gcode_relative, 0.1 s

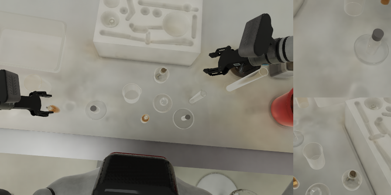R 408 -212 294, 15 47 -87, 96 -29 1, 53. L 239 369 108, 13 -45 -88, -96 -28 0, 61. Camera 154 12 854, 20 -4 -98, 9 -99 6

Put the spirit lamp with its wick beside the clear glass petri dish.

T1 G91 G1 X0.0 Y0.0 Z0.0 A0.0 B0.0 C0.0 S53.9
T2 G91 G1 X28.0 Y-27.5 Z-3.3 A-1.0 B-0.3 C0.4 S61.9
